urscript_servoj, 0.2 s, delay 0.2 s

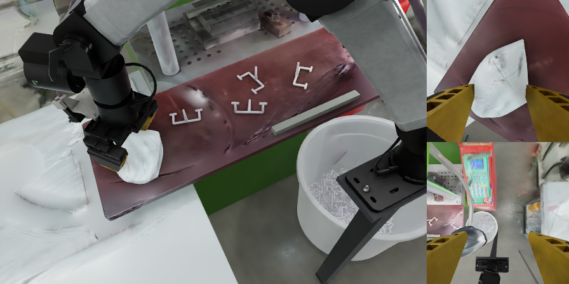R joints -12 76 98 -84 -7 -11, 272 -241 389, 49 2 -87, 1 -100 -1, 94. L joints 56 128 98 -50 2 13, 261 585 92, 11 12 -99, 68 -73 -2, 73. Camera -112 535 520, 57 -16 -81, -41 -90 -11
servoj([-0.2165, 1.3252, 1.7089, -1.4612, -0.1138, -0.1953]) # right
rq_move(0) # right
servoj([0.9786, 2.2397, 1.7082, -0.8746, 0.0270, 0.2261]) # left
rq_move(57) # left

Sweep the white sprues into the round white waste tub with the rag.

servoj([0.9911, 2.2559, 1.6523, -0.8536, 0.0379, 0.2113]) # left
rq_move(164) # left
